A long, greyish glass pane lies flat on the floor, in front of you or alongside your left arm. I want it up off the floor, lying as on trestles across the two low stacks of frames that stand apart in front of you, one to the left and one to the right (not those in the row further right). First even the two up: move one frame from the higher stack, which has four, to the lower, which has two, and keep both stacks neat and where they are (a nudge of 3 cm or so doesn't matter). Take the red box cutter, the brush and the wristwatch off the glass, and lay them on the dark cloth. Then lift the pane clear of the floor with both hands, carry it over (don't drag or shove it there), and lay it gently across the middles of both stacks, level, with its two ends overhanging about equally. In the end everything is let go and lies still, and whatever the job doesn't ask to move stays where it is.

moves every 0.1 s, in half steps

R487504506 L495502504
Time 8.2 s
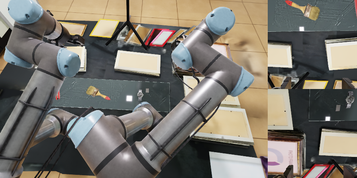C562 R564640379502589546400499505088 L427639385503588547400500507088

R474508510498498501500 L488506508
R437518526496498501500 L471514516498500499500
R403528540495496504500 L456522527495498497500
R362538556493494504500 L432534540493498496500
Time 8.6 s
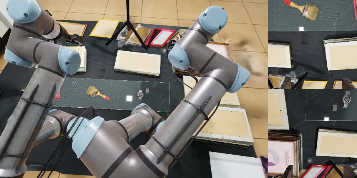C562 R558642381501589545400499504088 L424640386504589546400501507088

R330546567491492507500 L413542552491498496500
R309552575490492507500 L395550563488496495500
R296554579488490508500 L381554571488496495500
R290556581487490506500 L374558575488496493500
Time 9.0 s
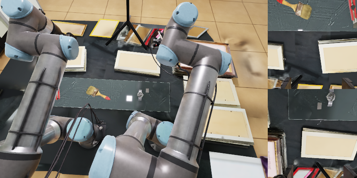C562 R537648390497591541400496501088 L413646394505591542400503505088

R286556582489490505500 L369560579488496493500
R284556582489492505500 L367562580488496493500
R284558582489492505500 L365562580488496493500
R282558583489492505500 L364562578488496493500
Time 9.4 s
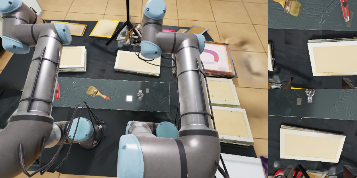C562 R511655400493593536400494497088 L397653403506593537400506503088

R284558582487492506500 L364564578487496491500
R284558582488490508500 L364564578487494491500
R284558582488490508500 L365564580487494491500
R284558582488490508500 L365564580487494491500
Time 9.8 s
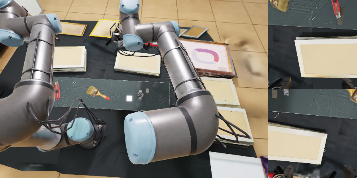C562 R489661409490594531401491494088 L383660411509594532400509501088

R285558584487492506500 L365564580488494493500
R285558584487492506500 L364564578486494494500
R285558584489492505500 L364564578486496494500
R284560582489492505500 L366564578487496491500
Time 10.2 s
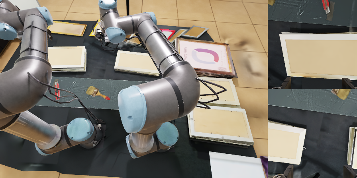C562 R464667420486596526401488491088 L367668421511596527401512498088

R284560582487492506500 L367564580487496491500
R284560580487492506500 L367564580487494491500
R284560580487492506500 L367564580487494491500
R286560580487492506500 L370564577487494491500
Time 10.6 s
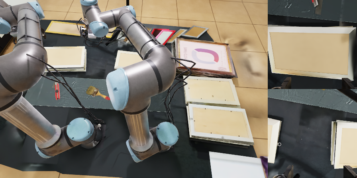C562 R435675431483596520402485488088 L349676432514597521401515495088

R286562582487492506500 L373562574487494491500
R299558576487492506500 L388556565490494493500
R310556571487494506500 L400550558490496493500
R347544556491494505500 L423538545492496494500
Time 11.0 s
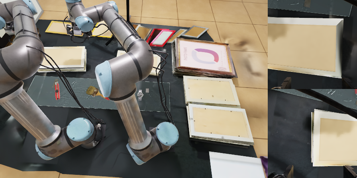C562 R410682441480597514403482486088 L335683440517597517402518492088

R383536542493496504500 L443528533495498495500
R424524526494498502500 L464518521
R454516515 L479510512
R475510507 L489506505
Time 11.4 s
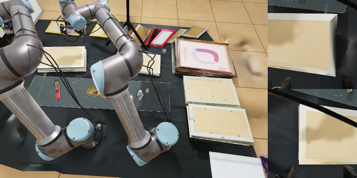C562 R400685445479597512403480485088 L330685443518597516402519491088

R488506503 L495504504
R494504500
R496502499
hold
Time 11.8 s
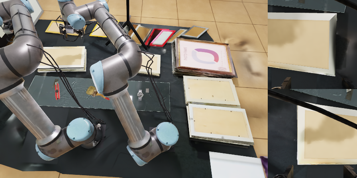C562 R398686445479597511403480486088 L330686444518597515402520491088

hold
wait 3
R503514495 L500512494
R502526491498500501500 L501526489496500499500
R502566477492498500500 L502568477491500498500
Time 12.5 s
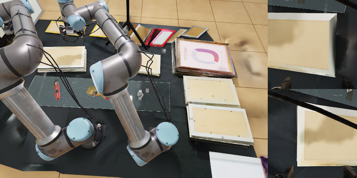C562 R398688445479597510403480486088 L330687443518597515402520491088

R500596465487498499500 L500602465485500500500
R498640451481498499500 L501646452481500499500
R498672442479498498500 L500680442477500498500
R498678449480498497500 L502682448479500498500
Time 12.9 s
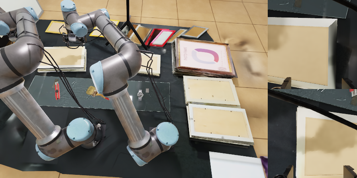C562 R398702440479598504403480486088 L330702438519598508403520489088

R498674457482500497500 L501674458483500499500
R500638471489500499500 L502640470489500499500
R499606482494500500500 L501606483494500500500
R499568490 L501568489
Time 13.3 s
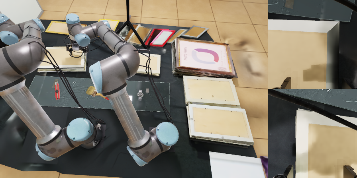C562 R398720435480598498403480487088 L330720434520598503403520488088

R501540496 L500540494
R499522498 L499522496
R500512500 L499512498
R500506500 L499506498
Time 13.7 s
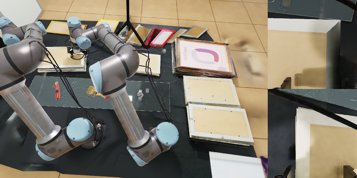C562 R398724435480598498403480487088 L330724434520598502403520488088

hold
hold
R500496500
R500496500
R500496500
R500496500
R500496500
R501496502
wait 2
